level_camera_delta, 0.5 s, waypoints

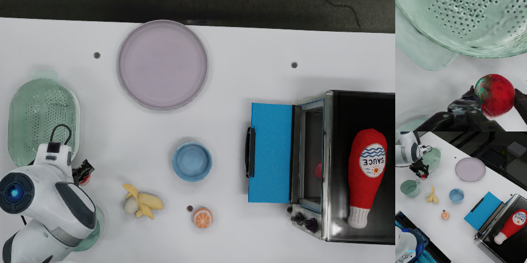R -282 1007 -79, 1 100 2, 76 -2 65, 37. Camera 1063, 4 100 5, 100 -4 0

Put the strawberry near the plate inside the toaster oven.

R636451561525554488463
